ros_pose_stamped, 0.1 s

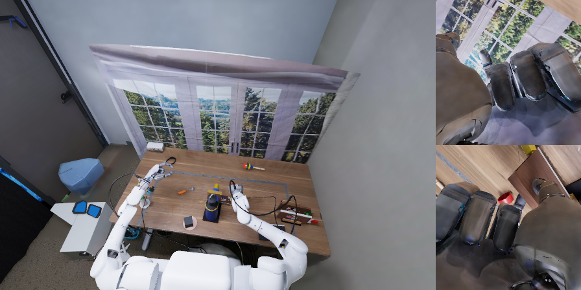R 521 -143 129, -3 -17 -99, -99 13 0, 10, tips -40 -158 223, -38 -176 223, -17 -148 123, 4 -150 118, 19 -160 112. L 598 266 302, 29 -89 -34, 95 31 -1, 32, tips -69 139 224, -69 181 224, -34 144 124, -13 145 122, 3 152 113. Camera -98 -29 1280, 69 1 -72, 5 -100 4
right_pose: {position: {x: 0.5209, y: -0.1425, z: 0.1289}, orientation: {x: 0.658, y: -0.748, z: 0.055, w: 0.066}}
right_gripper: {position: 0.0096}
right_thumb: {thumb_x: -0.0402, thumb_y: -0.1585, thumb_z: 0.2229}
right_index: {index_x: -0.0381, index_y: -0.1758, index_z: 0.2226}
right_middle: {middle_x: -0.0166, middle_y: -0.1485, middle_z: 0.1227}
right_ring: {ring_x: 0.0037, ring_y: -0.1499, ring_z: 0.1177}
right_little: {little_x: 0.0190, little_y: -0.1601, little_z: 0.1119}
left_pose: {position: {x: 0.5982, y: 0.2661, z: 0.3017}, orientation: {x: 0.478, y: 0.664, z: -0.339, w: 0.465}}
left_gripper: {position: 0.0318}
left_thumb: {thumb_x: -0.0693, thumb_y: 0.1390, thumb_z: 0.2239}
left_index: {index_x: -0.0690, index_y: 0.1806, index_z: 0.2242}
left_middle: {middle_x: -0.0343, middle_y: 0.1438, middle_z: 0.1243}
left_ring: {ring_x: -0.0128, ring_y: 0.1454, ring_z: 0.1222}
left_little: {little_x: 0.0034, little_y: 0.1523, little_z: 0.1133}

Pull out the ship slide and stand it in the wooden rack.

right_pose: {position: {x: 0.5173, y: -0.1785, z: 0.1297}, orientation: {x: 0.656, y: -0.750, z: 0.057, w: 0.065}}
right_gripper: {position: 0.0000}
right_thumb: {thumb_x: -0.0400, thumb_y: -0.1585, thumb_z: 0.2228}
right_index: {index_x: -0.0379, index_y: -0.1753, index_z: 0.2224}
right_little: {little_x: 0.0189, little_y: -0.1602, little_z: 0.1119}
left_gripper: {position: 0.0338}
left_thumb: {thumb_x: -0.0694, thumb_y: 0.1391, thumb_z: 0.2239}
left_index: {index_x: -0.0686, index_y: 0.1797, index_z: 0.2240}
